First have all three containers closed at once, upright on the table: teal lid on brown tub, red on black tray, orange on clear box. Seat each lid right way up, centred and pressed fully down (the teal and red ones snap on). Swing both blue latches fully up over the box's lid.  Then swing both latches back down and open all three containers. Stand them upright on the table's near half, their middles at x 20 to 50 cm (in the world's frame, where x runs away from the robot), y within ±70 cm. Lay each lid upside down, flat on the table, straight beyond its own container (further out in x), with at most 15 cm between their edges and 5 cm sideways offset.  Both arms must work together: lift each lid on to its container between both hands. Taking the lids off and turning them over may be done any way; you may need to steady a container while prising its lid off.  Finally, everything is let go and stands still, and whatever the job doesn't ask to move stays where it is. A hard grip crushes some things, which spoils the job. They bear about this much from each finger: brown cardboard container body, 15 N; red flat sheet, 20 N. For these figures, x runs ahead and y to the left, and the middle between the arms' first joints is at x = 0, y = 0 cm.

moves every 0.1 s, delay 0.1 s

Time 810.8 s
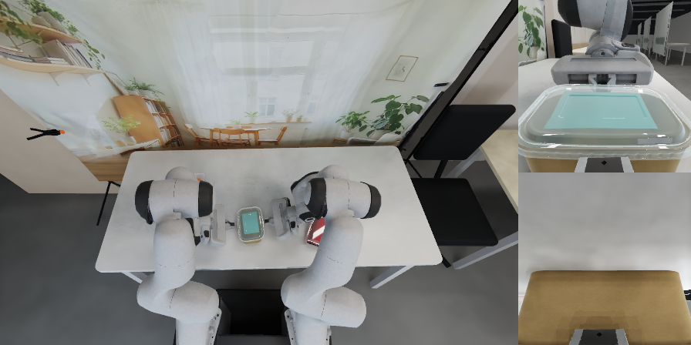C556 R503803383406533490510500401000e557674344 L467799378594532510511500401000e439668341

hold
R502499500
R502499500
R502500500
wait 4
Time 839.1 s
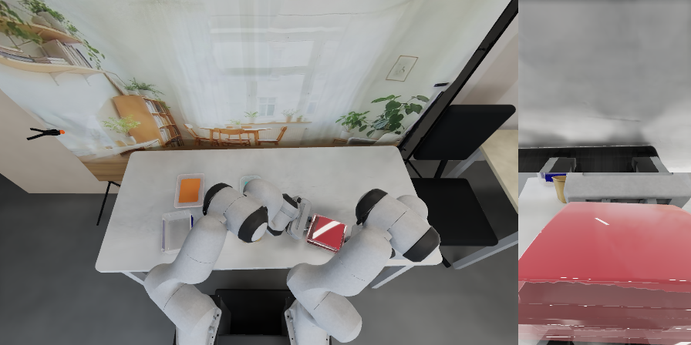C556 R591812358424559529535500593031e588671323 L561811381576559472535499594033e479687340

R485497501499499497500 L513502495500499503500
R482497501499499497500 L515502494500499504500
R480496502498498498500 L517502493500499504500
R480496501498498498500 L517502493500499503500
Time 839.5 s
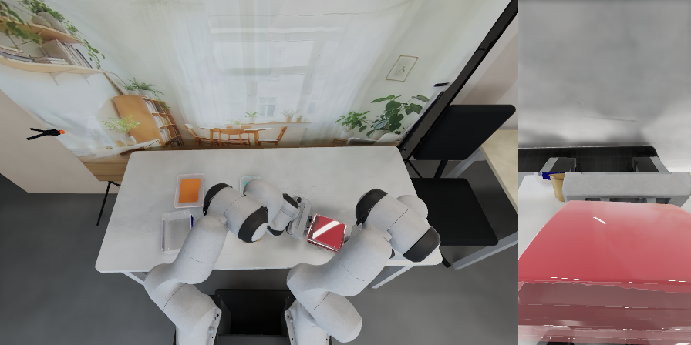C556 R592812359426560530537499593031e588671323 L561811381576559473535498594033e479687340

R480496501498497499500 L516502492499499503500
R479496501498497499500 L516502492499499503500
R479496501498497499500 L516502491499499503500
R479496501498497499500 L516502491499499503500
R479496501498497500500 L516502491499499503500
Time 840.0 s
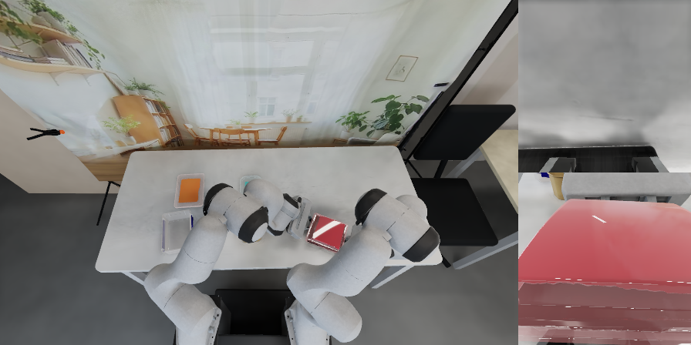C556 R592812359426561530537499593031e588670323 L561811381576559473535498594033e479687340

R479496501498497500500 L516502491499499503500
R479496501498497500500 L516501491499499503500
R479494501494497502500 L516500492504499501500
R479493501489497503500 L516498492509499500500
R479489500484497505500 L516494491514499498500
R479485500480496507500 L515490489517500497500
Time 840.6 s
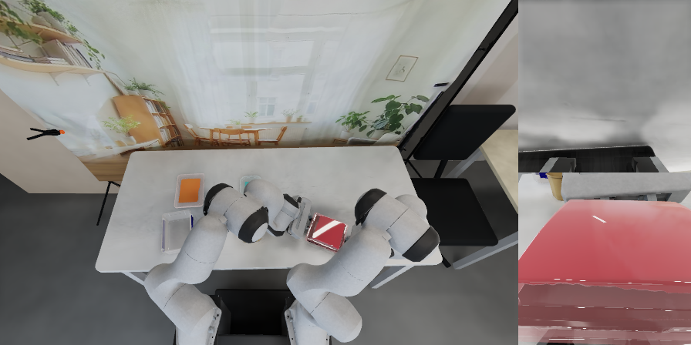C556 R592812359426561528538503592031e587670323 L562811383577559477533493594033e480687340

R479483500480496508500 L514486486517501496500
R479482501480496508500 L512483484516501496500
R480485501485496506500 L512484482511502498500
R480489501489496505500 L512485481506502500500
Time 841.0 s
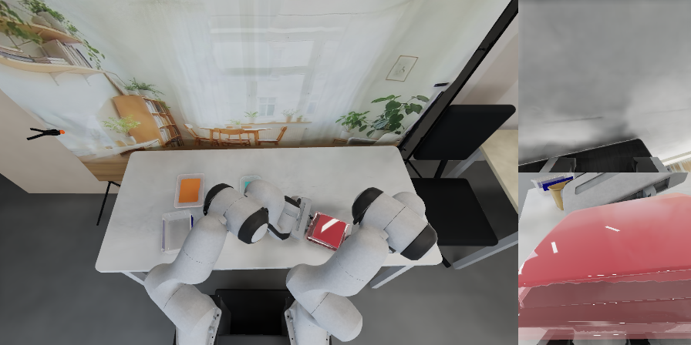C556 R591809358423561519537519591031e586669323 L562811384581558488531476592033e480687339

R480492501493496504500 L512486482503502501500
R481494501495496503500 L512487481
R484498500501496500500 L510491482495502503500
R486501500505496499500 L509494482490502504500
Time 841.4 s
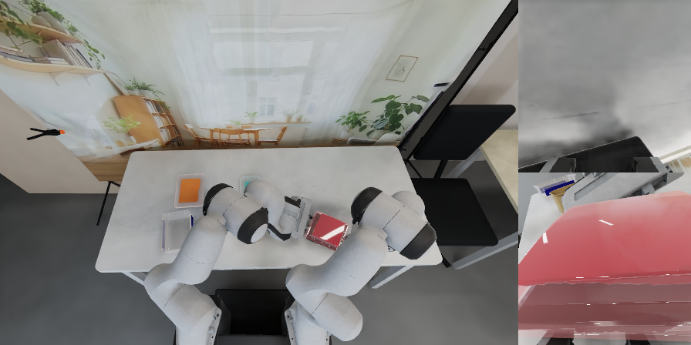C556 R591808358422560517537523590031e585669323 L562810384581558490531472591033e479686339

R488503499508496497500 L507496483487502505500
R489505499511497496500 L506498484485502506500
R490507499513498495500 L506500486484503506500
R491508499513498495500 L505502488483502506500
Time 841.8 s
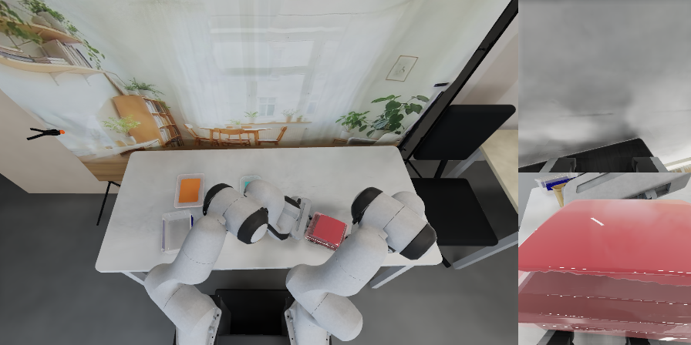C556 R591808358423560519536516592031e585669323 L561811383579560486531481593033e479686339

R490507499511498496500 L506503490485502505500
R490506499508498496500 L506503492487502504500
R490505499505498497500 L506502494491502503500
R490504499 L506501495494501503500
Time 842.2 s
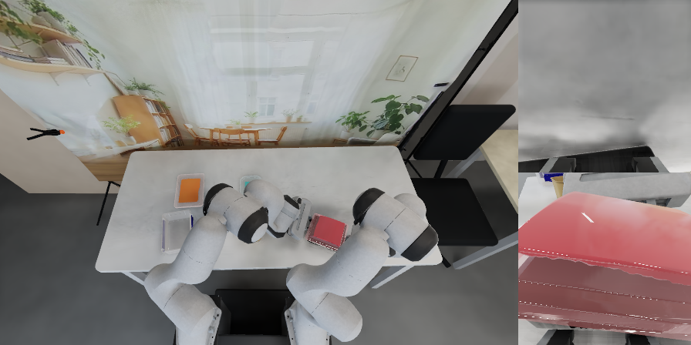C556 R591810358425561528536501593031e586669323 L561812381576560477533495594033e480687340

R490503499 L506499496496501503500
R490503498 L506498496497501502500
R490503498 L506498496497502502500
R490502498 L507498496497502502500
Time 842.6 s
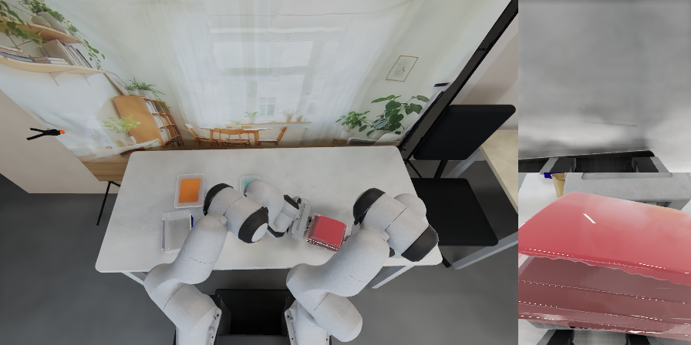C556 R591810359426561529535499594031e586669322 L561812381576560476533497594033e480687340

R491502498 L507498495497502502500
R491502498 L507498495497501502500
R491501498 L507498495497501502500
R495502497 L504498496497501502500
R498502496 L500498498497501502500
R502503495 L497498499497501502500
R505503494 L494499500497501502500
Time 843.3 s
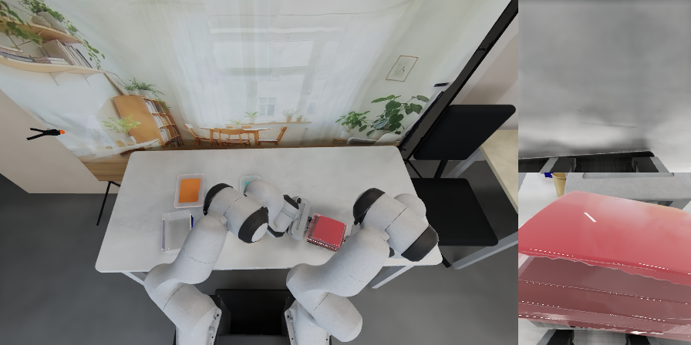C556 R591811358426561528535499594031e586669322 L561812381576560475533497594033e479687340

R517502490 L482497504497501502500
R526501487 L473496507498501503500
R528500487 L471495506498501503500
R522496494501500507495 L477491499496503497495
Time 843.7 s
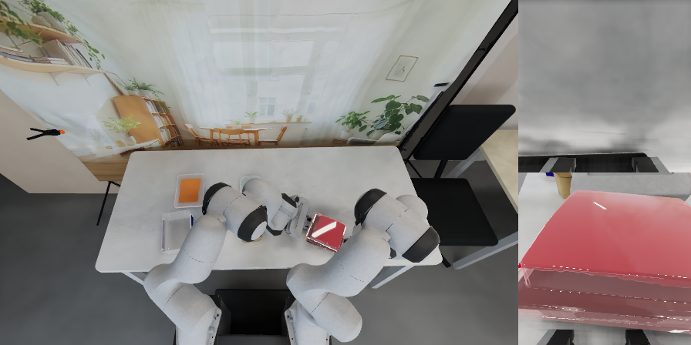C556 R594811357426561529535499594031e587670322 L558812384576560475532497595033e478687341

R514493502503501513495 L485486492494505491495
R509492507504501517495 L490483488494506486495
R509493509505501519495 L492483487493506484495
R509493509505502519495 L493484487493505483495
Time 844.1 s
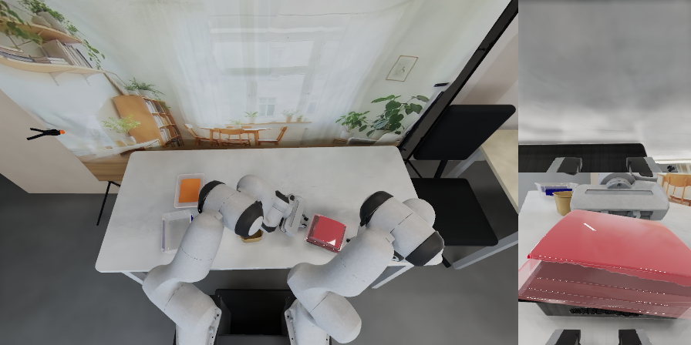C556 R597807358420550533538498593022e591672321 L555809384582549470535499594021e475687344

R509493510505502520495 L494485487493505483495
R506497508503501514495 L497491488495503488495
R503500506501501508495 L501496490497502494495
R501502504499500504496 L502499491498501498495
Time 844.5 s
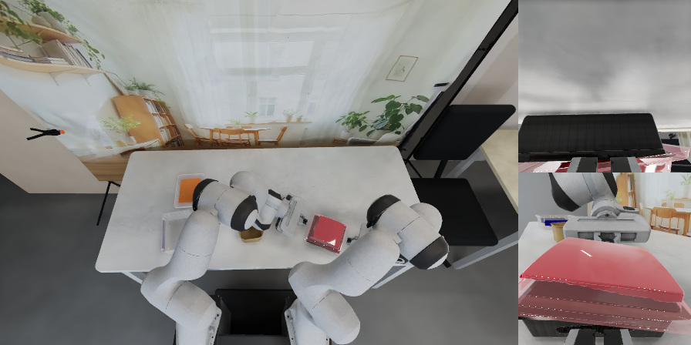C556 R598805360414534538540498592004e597677321 L554805382587533464539499592010e471688347

R501500503 L503499492499501500495
R502499502 L501500494
R504499501 L499500495
R504500500 L498501496
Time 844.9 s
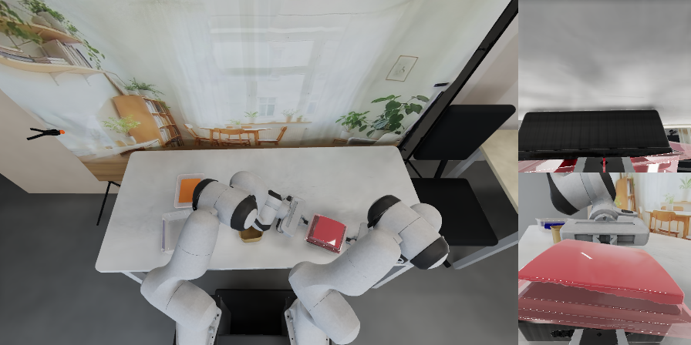C556 R597805361413532538540498592000e598678321 L555805381587532463539499592001e470689348

R504500500498500501508 L498501496500500501496
R504500500 L498501496
R504500500 L498501496
R504500500 L498501495
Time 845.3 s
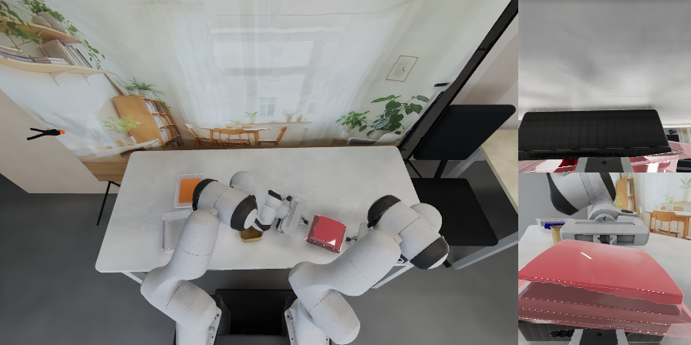C556 R597805361413532538540498592000e598678321 L555805381588531463539499592000e470689348

R504500499 L498501495
R503500499 L498501495499501501508
R502501498 L498501496
R502501497 L498501496
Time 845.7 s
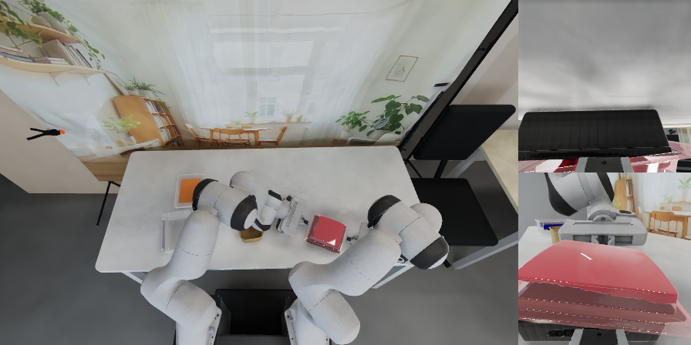C556 R598805362413532538540499592000e598679321 L555805381588531463539499592000e470689348

R501500497 L498501496
R502500497 L498501496
R502500497 L498500496
R502500497 L498500496
R501500497 L499500496
R501500497 L499500497
R501500498 L499500497
R501500498 L499500497
R501500498 L499500497
R501500498 L499500497
R501500498 L499499497
R500500498 L499499498
hold
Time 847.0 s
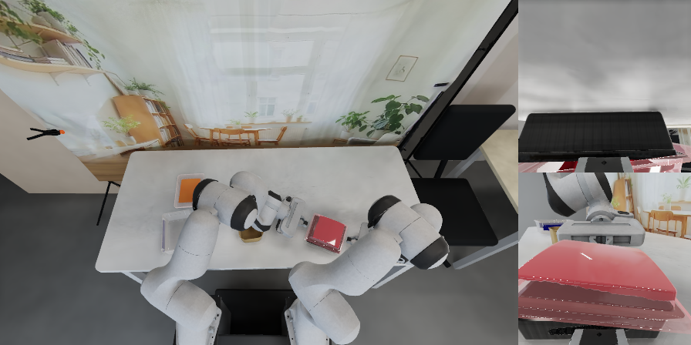C556 R598805362413532538540500592000e598679321 L554805380588531463539500592000e470689348

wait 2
R496499498495502502500 L501498498496500503500
R492497496491504504500 L502497497491499505500
R490497497492504503500 L504497497492499504500
R488497499495503501500 L506497497495500503500
R488497502497502500500 L507497498497500502500
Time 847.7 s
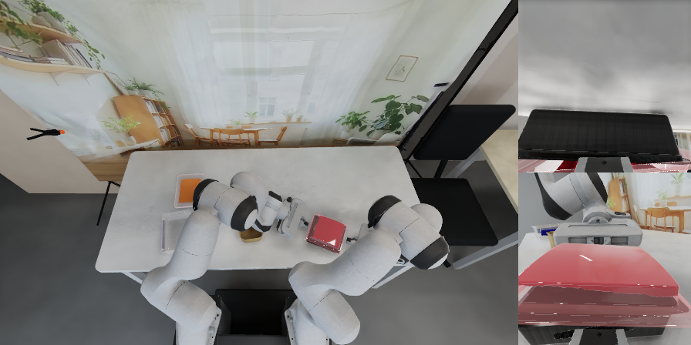C556 R597805361413531538542507590000e598679321 L555805379587531462538505592000e471689348

R488497504 L508497498
R487496505 L510497498
R487495504 L511498498
R489495503 L509498500
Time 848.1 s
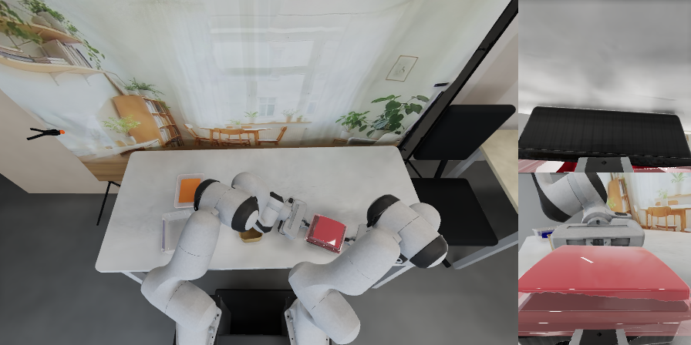C556 R595805361412530538542509590000e598679322 L557805377587531461539507592000e472689347

R488494503500502498500 L509499501
R486494504500502498500 L511499500
R483493504500502498500 L513499499
R482494504 L513499499
R482494504 L513499499
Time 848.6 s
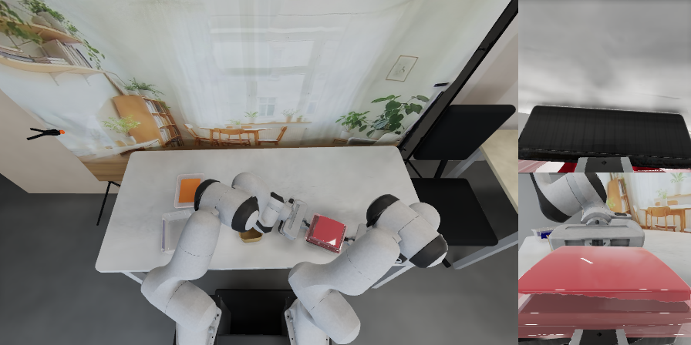C556 R595805361413531538543509590000e598678322 L557805377587531461539507592000e472689347

R483494505 L513499499
R483495505 L513499499
R483495505 L513499499
R483495505 L513499499
R483495505 L513499498
R483495505 L513499498
R483495505 L513499498
R483493504 L513496498
R483490504498501499500 L513493498498499502500
R483487504497502499500 L513490498497498503500
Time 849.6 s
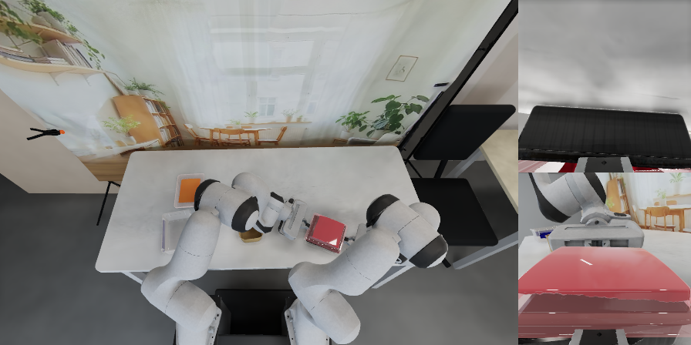C556 R594805361413531539543509590000e597678321 L557805377587531461539507592000e472689347

R483486504497502500500 L513488498496498503500
R483481504 L513483498497498502500
R482478504 L512479497
R482475504 L512475496
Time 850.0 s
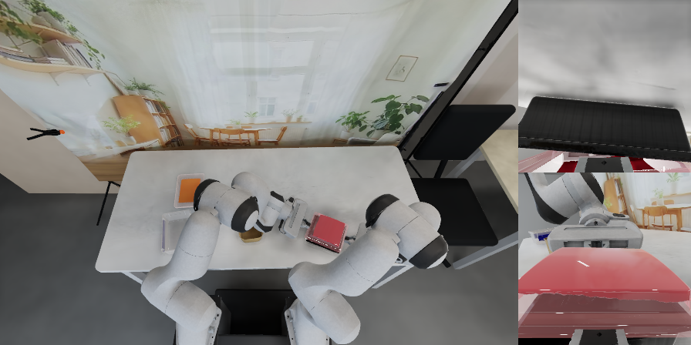C556 R595802362414532539544511589000e596676320 L557803378587531461538510592000e471688346

R481472503 L511472494
R481477502 L510478493
R480483502 L510484492
R480489501 L509490491
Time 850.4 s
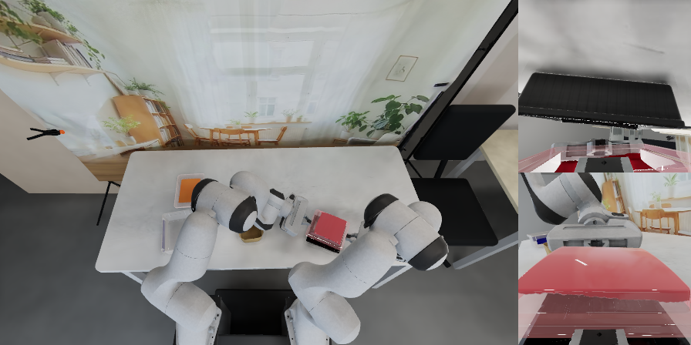C556 R595797362414532540545511588000e593672319 L558798379587531462537510592000e470685345

R480493501 L510493491
R481494501 L510495491
R481494502 L510495492
R481494502 L510494492
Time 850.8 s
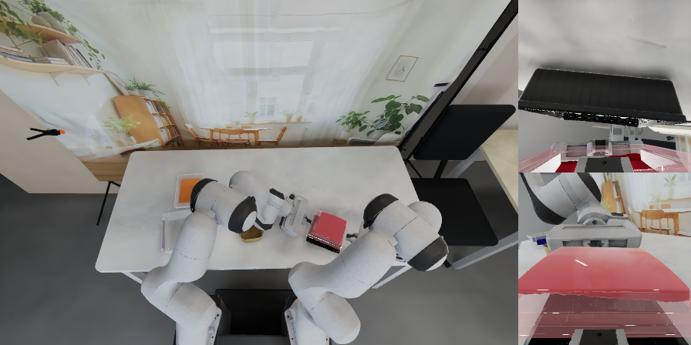C556 R595796362414532540546511588000e592671318 L557797378587531462537510592000e470684344

R481494502 L511494493
R481480504498499507500 L510479494493499498500
R482465506496500514500 L510464495487497495500
R483461518493498517500 L510458503483493494500
R485463528491495516500 L510458509481490494500
R486475539490491512500 L510468516482486497500
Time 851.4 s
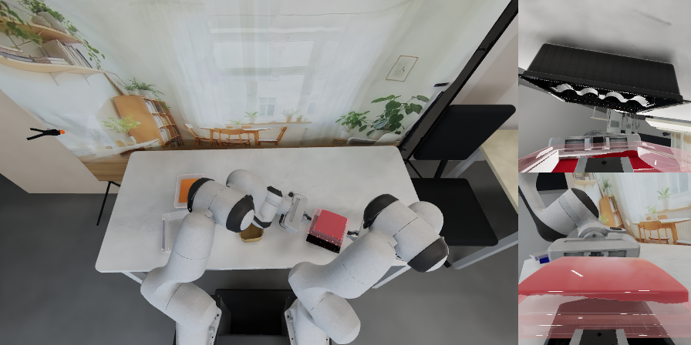C556 R594789364411523540545521587000e592670318 L557791380589524462534519592000e468682344

R487485547489488508500 L509478520484485499500
R486494544490488506500 L508485518486486500500
R486500545490487505500 L509489520487486501500
R487503546489487505500 L510491522487485501500
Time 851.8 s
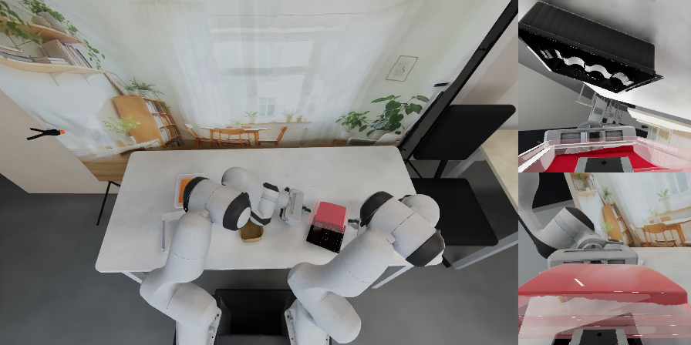C556 R595782375407520531536533587000e591672321 L556786388594519471522532592000e465681345

R488504543490488505500 L512492521488486502500
R488504546490488504500 L513492524488486502500
R489504548489487504500 L515492527488485501500
R489503545490488504500 L515491526489486501500
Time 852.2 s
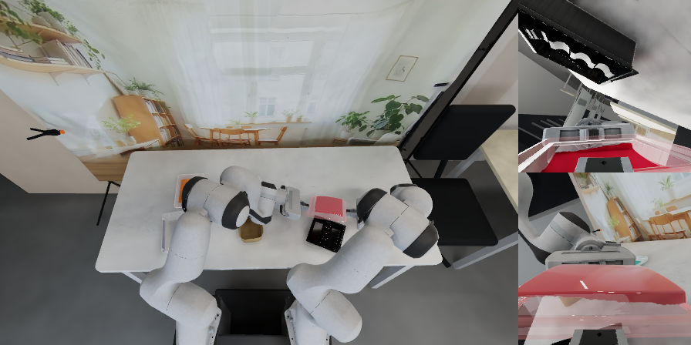C556 R595782387404520520527543586000e592678328 L555785395597518482509542590000e464681345

R489503547490487503500 L516492528488485500500
R489503549489487503500 L516493530487484500500
R489503546490488503500 L517494529488486500500
R488503548490488502500 L517495530488485499500
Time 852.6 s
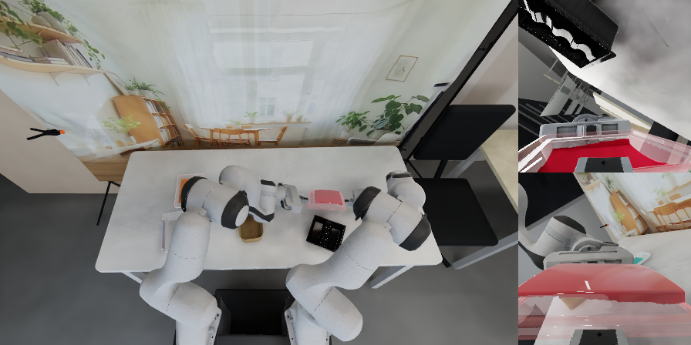C556 R596781400402519508517553583000e593685334 L555784403598518494496552586000e464681346

R488503550489487502500 L518496532487485498500
R489503546490488502500 L518497530488486498500
R488503549490487501500 L519498532488485498500
R488503551489487501500 L519498534487484497500
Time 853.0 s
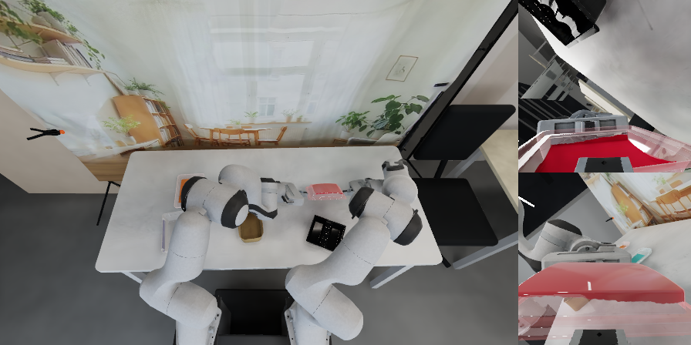C556 R596781412402519497509562578000e594696341 L555783411598517506485560578000e464681346

R489503548490487501500 L519498532488486497500
R489504535478493499500 L519498523475487495500
R489505523466499496500 L519498515463488492500
R489504513456504494500 L519498509453489490500
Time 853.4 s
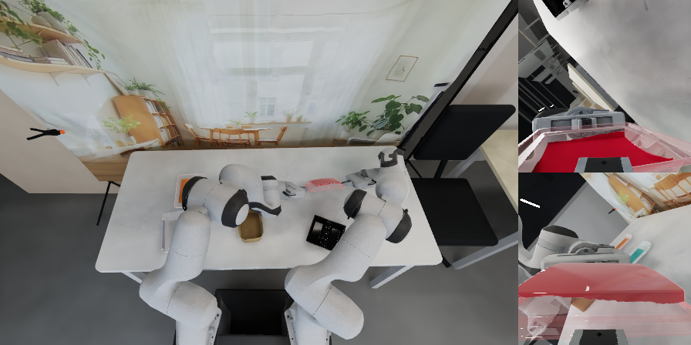C556 R596781422403518486505575566000e594709347 L555783417597518515477573564000e464683347

R489501509452506493500 L519497507449489489500
R487498509450508492500 L518497507447489489500
R486497510449508492500 L517497507447489489500e491511512
R485496510449509492500 L516498506446490489500e491512512
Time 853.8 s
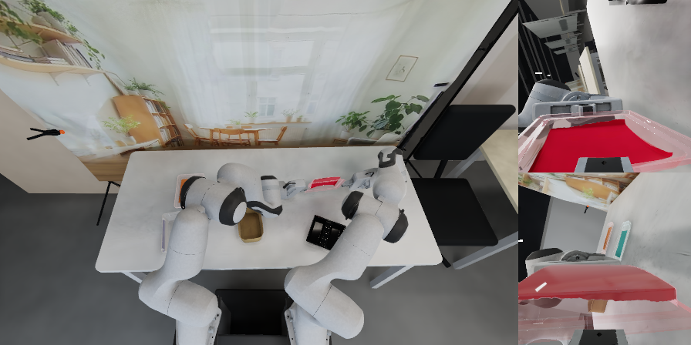C556 R597783423403519484515597521000e594713348 L556783418597517517480596517000e462684349

R485496510449509492500 L516498506446490489500
R484497509449509492500 L516499505446491489500
R485497509449509492500 L516500505446491489500
R485497509449509492500 L516500504447492489500
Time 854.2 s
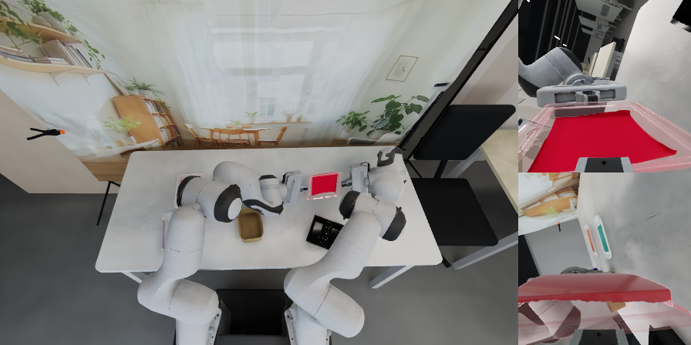C556 R597783423403520484524591466000e592713350 L556782419597517518491592462000e458684351

R485497509448509493500 L516499504447492489500
R485497509448509493500 L516499504446492489500
R486497509449509493500 L515499504446492489500
R486510509459507492500 L515512504456493494500
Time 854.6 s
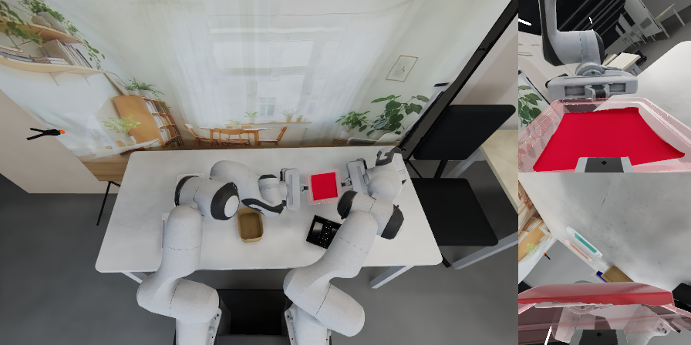C556 R597783423403519484524556421000e591714351 L556783419597517518505559419000e456686353

R487523509470506491500 L515525504466494498500
R487535508478505491500 L515536504472495501500
R487540509482505491500 L516540505476495502500
R488531509488503493500 L516531506483496502500
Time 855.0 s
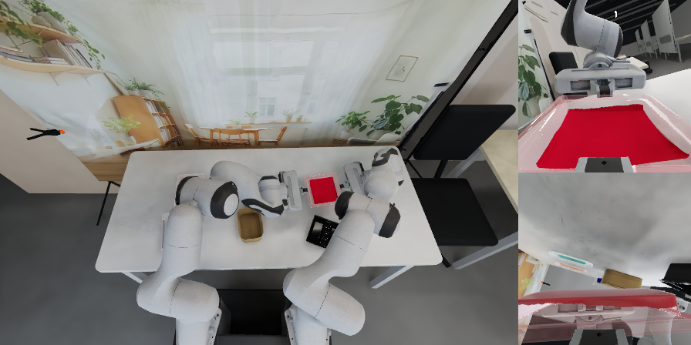C556 R596789423404523483522524405000e590716352 L556789418596521517511526404000e456689355

R489526510490503494500 L517526507486497502500
R490521510492503494500 L518521508488497501500
R490519510492502494500 L518519508489497501500
R490517510494502495500 L517517507490497501500
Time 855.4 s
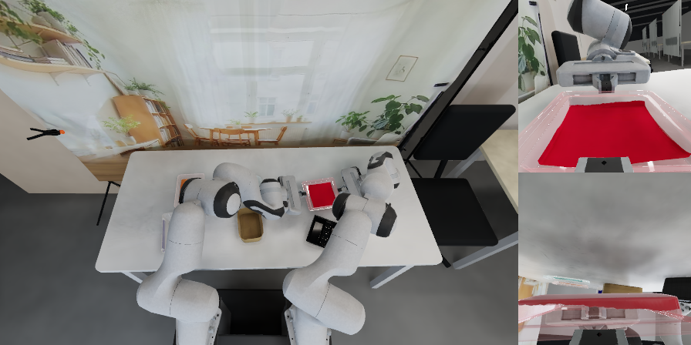C556 R596798423405527484520511403000e589720353 L556798418595526517514513402000e457694357

R489513509496501496500 L516513507492498501500e503521508
R489512509498501497500 L516510507495499502500e503519507
R489510508 L516508508496499502500
R489509508500500498500 L515506508497499501500
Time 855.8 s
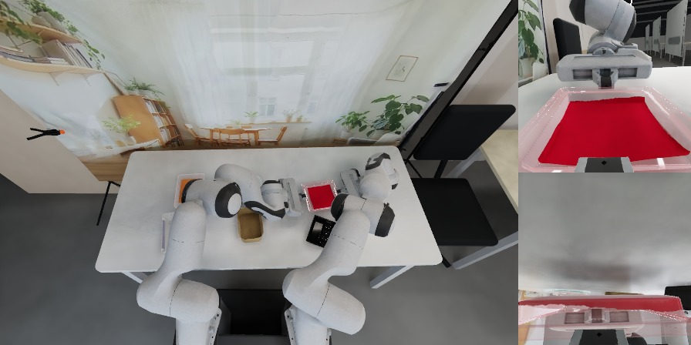C556 R596802423406530484519505402000e588722354 L556803417594529516515507401000e458697358

R489509508 L515506508
R488510508501499498500 L515507508498499501500
R488510508 L515506508
R488508508 L515504507
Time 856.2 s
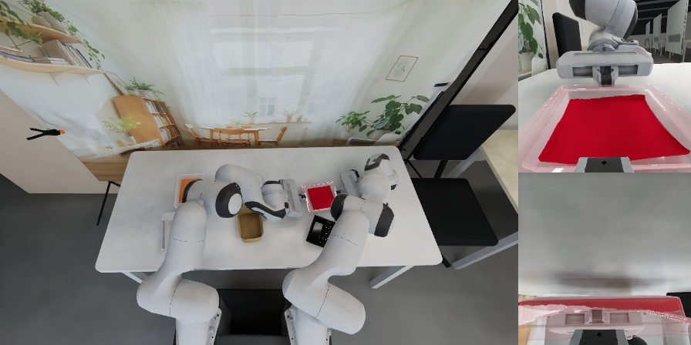C556 R596804423406531484518504402000e588723354 L556805418594531516515506401000e458699359

R489505507 L515501507e502513504
R489503507 L516499507
R489502507 L516497507
R489501507 L515497507
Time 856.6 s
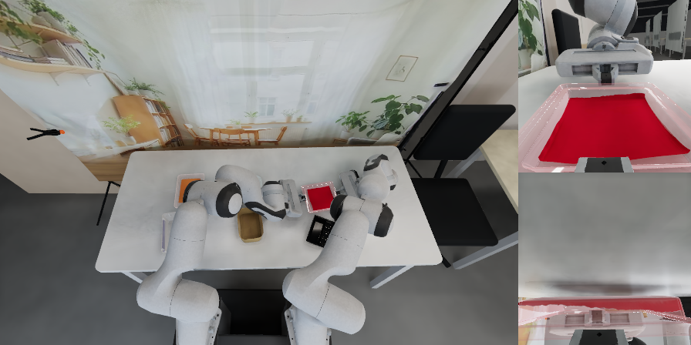C556 R596806423407532484518504402000e588723354 L556807418593532516515506401000e458700360

R488501507 L515497507
R488502507 L514497507
R488502507 L514497506
R488504509502499498500 L514499509499499500500
R488507512502499497500 L514500512498499501500
R488509514502499497500 L514502514498499502500
R488510515502499497500 L515503515498499503500
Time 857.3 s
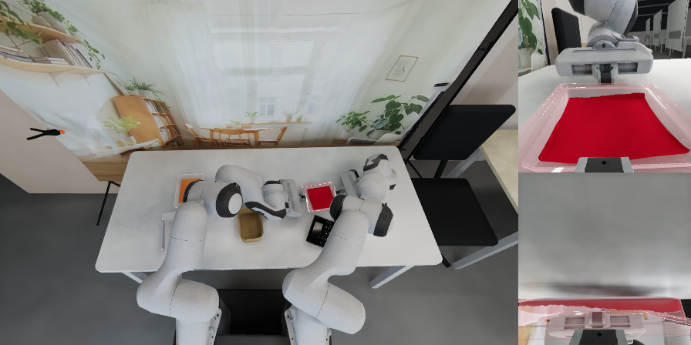C556 R596806424407534484518504402000e587724355 L556807419593533516515506401000e458701360

R489508513501499498500 L516502513
R490506511 L516501510e505514503
R498503510 L509499507e498509504
R505500511 L501498504
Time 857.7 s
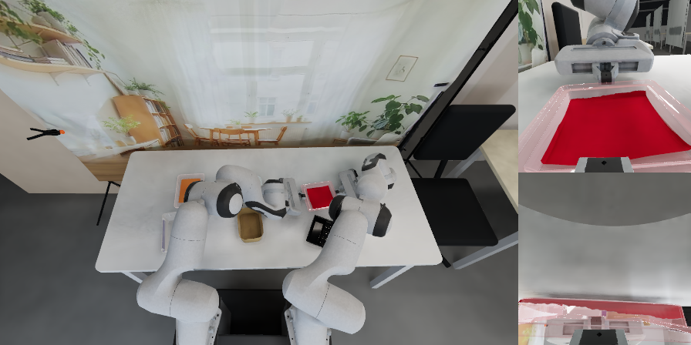C556 R596808426408536484518504402000e587726355 L556808421592535516514506401000e458702360

R512499511 L493498503
R519497511 L485498501
R523475509503500499514 L481477498500499502514
R524453508505500498509 L479455494501500504509
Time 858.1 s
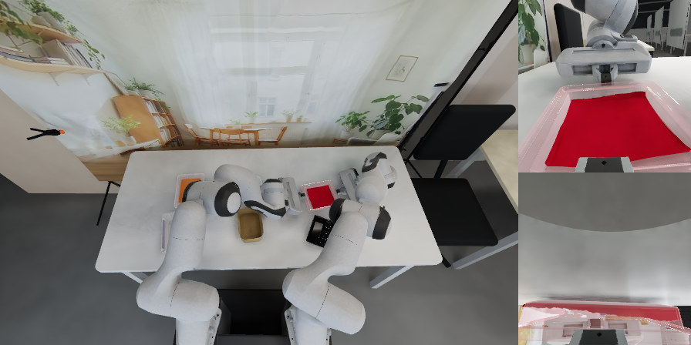C556 R598808427408536482520503402002e588729354 L555807421592535516516505401002e456701360

R521434502510498496531 L480435486506502507530
R518423496513497494524 L479424478509504511522e479429466
R513420485518494494540 L476424467512507514540e480424456
R507421474521493495524 L473428458515509516524
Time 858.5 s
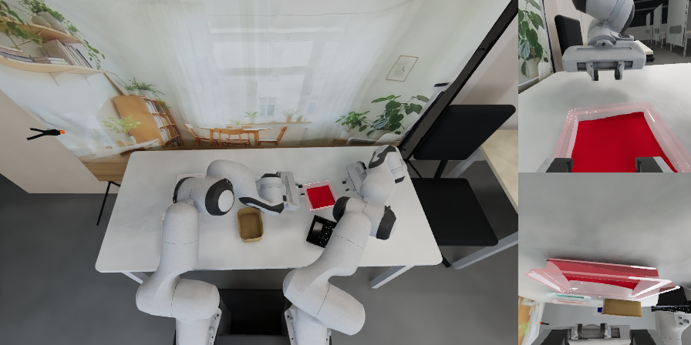C556 R604796428410539483522508403037e590725353 L552794421592535517515509402037e452691357

R499427464523491496532 L467436452518510517531
R494433458525491496517 L463442447520510517515
R491454467519494497511 L468461459515508514509
R489473478513498499500 L474478472509504510500
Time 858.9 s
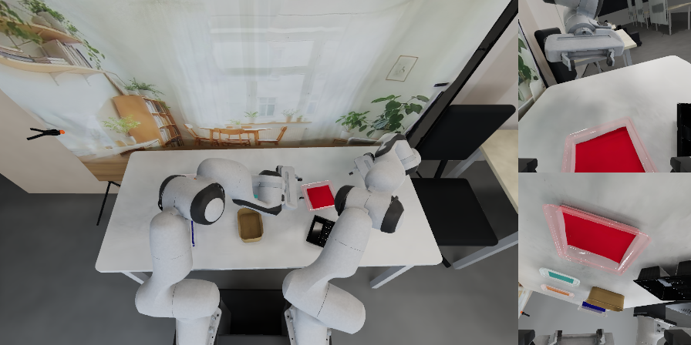C556 R609772420414548482534526410079e585700350 L547771409589544515502528404079e448671342

R489490487508500499500 L481493485505502507500
R492500493506501499500 L487501493503501505500
R494503496504501499500 L491503497502500504500
R496500498504500499500 L493502499502500503500
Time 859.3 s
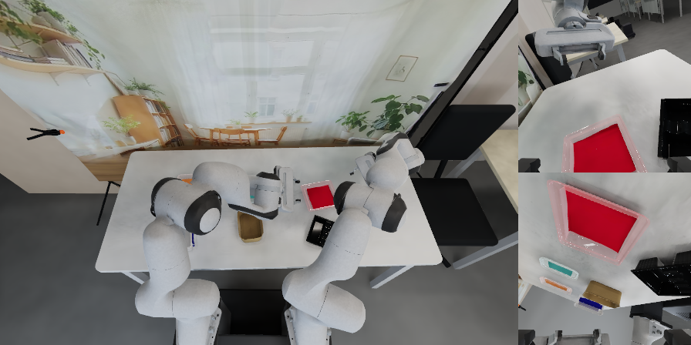C556 R607768416414549483535531412079e582691347 L543767404587547515498533405076e447664334

R497498500504500498500 L494501500502500503500
R498496501505500498500 L494501500502500503500
R498496501505500498500 L494501500502500503500
R499496500505501498500 L494501500501500503500
R499496500504501498500 L494501500501500503500
